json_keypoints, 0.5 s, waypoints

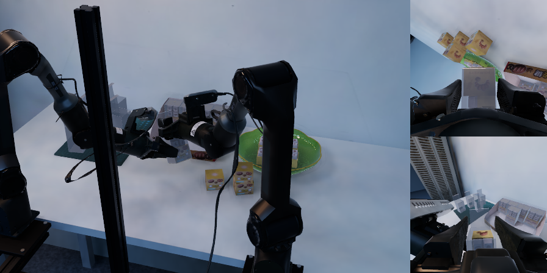R 305 15 187, 63 74 -21, 75 -66 -9, 53. L 259 11 117, 49 -74 -45, 57 67 -47, 47. Camera -732 -358 803, 82 23 -52, 26 -96 0
{"right": {"points": [229.0, -74.5, 212.1, 277.8, 38.9, 190.2, 332.2, -9.1, 184.0]}, "left": {"points": [199.7, 100.0, 171.5, 278.2, 33.3, 101.5, 240.0, -11.3, 132.8]}}

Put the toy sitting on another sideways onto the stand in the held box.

{"right": {"points": [204.2, -101.5, 245.2, 253.8, 10.8, 219.7, 307.7, -37.6, 214.9]}, "left": {"points": [201.5, 102.8, 168.2, 275.7, 29.8, 102.0, 238.6, -6.5, 124.8]}}
